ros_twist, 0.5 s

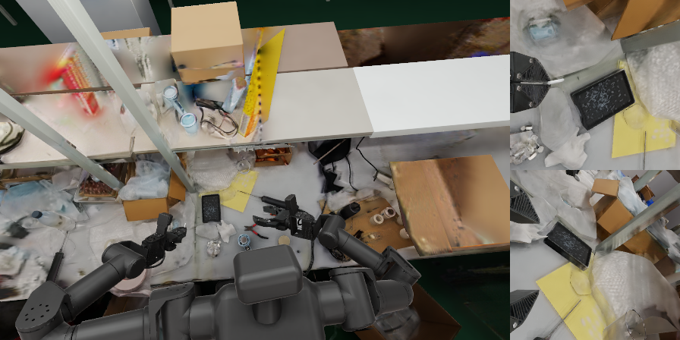R 361 -16 143, 43 77 -48, 59 -64 -50, 77. L 316 326 137, 46 -28 -85, -41 -91 8, 3. Camera 51 12 1289, 42 -2 -91, -9 -100 -2

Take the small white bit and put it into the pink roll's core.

right_twist: {linear: {x: -0.114, y: -0.121, z: -0.041}, angular: {x: -0.36, y: -0.32, z: 0.61}}
right_gripper: {position: 0.078}
left_twist: {linear: {x: -0.131, y: 0.249, z: -0.001}, angular: {x: 0.83, y: 0.27, z: 0.02}}
left_gripper: {position: 0.000}
